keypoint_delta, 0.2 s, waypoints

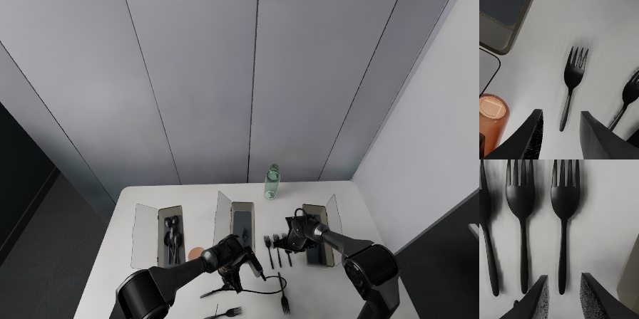R 210 916 365, -1 100 3, 100 1 9, 24. L -44 868 261, -12 99 1, 53 7 -84, 26. Camera 976, 0 73 68, 100 -1 0

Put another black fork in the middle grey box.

R500514500497500494506499494 L472500465486497478505503497
